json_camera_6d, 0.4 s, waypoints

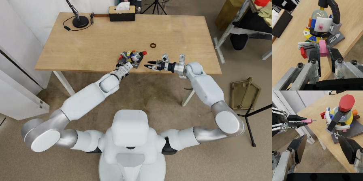R 73 -179 969, -90 -19 39, 43 -51 75, 60. L -58 -179 971, 25 -50 83, 63 73 25, 11. Camera 877, 1 -48 -88
{"right": {"position": [0.073, -0.179, 0.969], "rotation": [-0.056, -0.840, -0.539, 0.431, -0.507, 0.746], "gripper": 0.060}, "left": {"position": [-0.058, -0.179, 0.971], "rotation": [0.733, -0.462, -0.500, 0.632, 0.733, 0.251], "gripper": 0.011}}

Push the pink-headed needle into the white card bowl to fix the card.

{"right": {"position": [0.074, -0.179, 0.969], "rotation": [-0.055, -0.840, -0.539, 0.430, -0.507, 0.747], "gripper": 0.060}, "left": {"position": [-0.049, -0.185, 0.970], "rotation": [0.740, -0.453, -0.497, 0.624, 0.738, 0.257], "gripper": 0.000}}
